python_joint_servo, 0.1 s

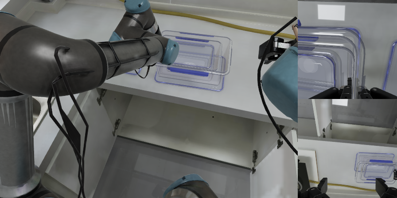R joints 44 -128 111 -95 -69 -41, 374 -280 418, 50 -1 -87, 2 100 0, 88. L joints 68 -59 94 -142 -94 -20, 705 58 77, 25 -17 -95, 7 99 -16, 6. Camera -14 -72 813, 54 15 -83, 17 -98 -7
right.servo_j([0.763, -2.230, 1.937, -1.665, -1.207, -0.711])
right.gripper.move(0.088)
left.servo_j([1.183, -1.025, 1.641, -2.483, -1.637, -0.346])
left.gripper.move(0.006)

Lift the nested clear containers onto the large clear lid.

left.servo_j([1.182, -1.020, 1.648, -2.494, -1.637, -0.347])
left.gripper.move(0.000)
